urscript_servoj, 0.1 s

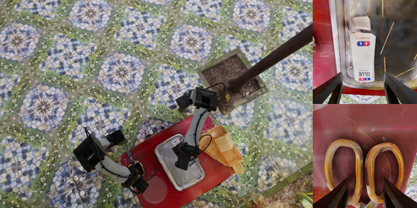R joints 19 92 47 -46 0 21, 227 -231 24, -2 0 -100, -4 -100 0, 49. L joints -44 106 76 -59 0 -50, 247 76 72, 2 -1 -100, 12 -99 1, 61. Camera 141 -37 1116, -19 10 -98, 47 88 0
servoj([0.3323, 1.6035, 0.8188, -0.8044, -0.0074, 0.3666]) # right
rq_move(128) # right
servoj([-0.7622, 1.8505, 1.3241, -1.0242, -0.0084, -0.8814]) # left
rq_move(97) # left

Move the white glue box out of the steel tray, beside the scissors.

servoj([0.3289, 1.5982, 0.8194, -0.8074, -0.0074, 0.3640]) # right
servoj([-0.7656, 1.8607, 1.3176, -1.0428, 0.0022, -0.8938]) # left
rq_move(98) # left
